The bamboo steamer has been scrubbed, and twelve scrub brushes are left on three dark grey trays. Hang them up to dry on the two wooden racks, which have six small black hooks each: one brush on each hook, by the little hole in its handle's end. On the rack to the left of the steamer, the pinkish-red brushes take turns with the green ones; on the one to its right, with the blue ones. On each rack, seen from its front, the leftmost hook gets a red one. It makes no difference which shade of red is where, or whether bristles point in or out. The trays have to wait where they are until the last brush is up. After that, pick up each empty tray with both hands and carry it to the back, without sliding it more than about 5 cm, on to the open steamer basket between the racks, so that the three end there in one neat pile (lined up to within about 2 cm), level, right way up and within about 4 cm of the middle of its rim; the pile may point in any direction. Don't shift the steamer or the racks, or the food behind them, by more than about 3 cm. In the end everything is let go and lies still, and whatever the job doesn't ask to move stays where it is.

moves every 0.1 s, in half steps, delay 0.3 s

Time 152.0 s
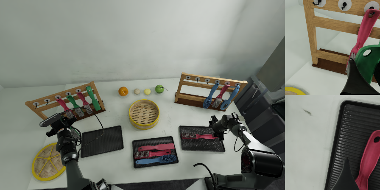C552 R607714345503598519511519402046 L383665345444536575579496561028

R493514479480508500500 L467480525505516507490
R493512479483506499500 L476482522506514505490
R493510479484504500500 L485484516505510504490
R493510479484506500500 L489484517505512504490
R493510479483508499500 L492486517505516504490
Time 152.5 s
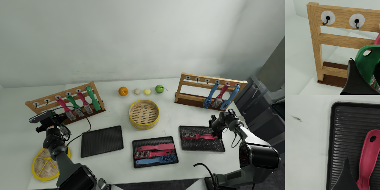C552 R607715345505599511503511401046 L373664350448531580584500555028

R493510479483508499500 L494486518505518504490
R495510481483508499500 L495486519503518502490
R495508481481508498500 L495486519503518502490
R493508479483506499500 L498486516503516502490
R493508479486504499500 L503488510503512502490
